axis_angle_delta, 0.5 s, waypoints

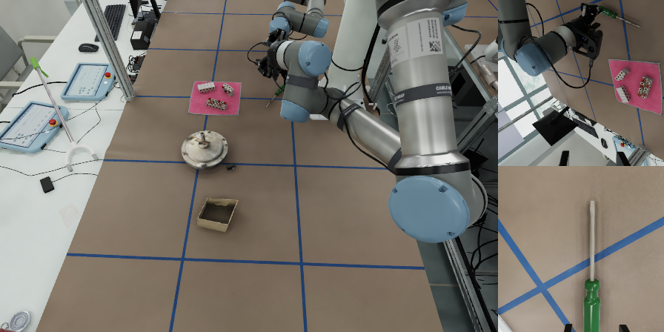R 258 -54 72, -11 -18 -98, 86 -52 0, 50. L 356 263 433, 39 -79 -48, 31 60 -73, 50. Camera 371 1118 1002, 2 -58 -81, -100 -3 0

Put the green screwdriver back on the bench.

done
